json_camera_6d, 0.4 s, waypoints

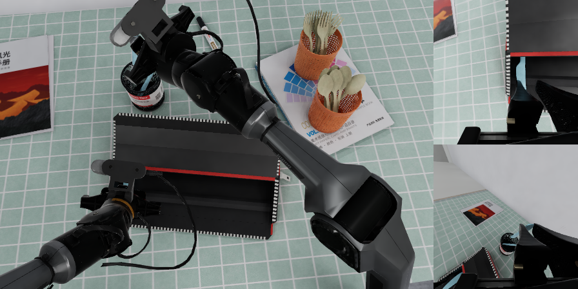R -135 -185 615, -65 -41 64, 61 -78 12, 17. L -185 105 756, -10 -11 99, 99 12 11, 32. Camera 785, -1 -38 -92
{"right": {"position": [-0.135, -0.185, 0.615], "rotation": [-0.452, -0.472, -0.757, 0.611, -0.782, 0.123], "gripper": 0.017}, "left": {"position": [-0.185, 0.105, 0.756], "rotation": [0.134, -0.986, -0.100, 0.986, 0.123, 0.112], "gripper": 0.032}}

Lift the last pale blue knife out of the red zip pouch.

{"right": {"position": [-0.151, -0.193, 0.637], "rotation": [-0.471, -0.511, -0.719, 0.607, -0.779, 0.155], "gripper": 0.000}, "left": {"position": [-0.191, 0.104, 0.760], "rotation": [0.118, -0.988, -0.099, 0.985, 0.104, 0.138], "gripper": 0.031}}
